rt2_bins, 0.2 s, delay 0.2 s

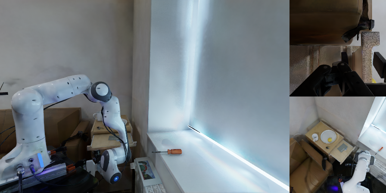R 364 37 -24, 23 97 -8, 3 7 100, 44. Camera -204 -844 553, 79 59 -13, 60 -80 2

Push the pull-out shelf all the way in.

0 128 128 127 129 128 128 128
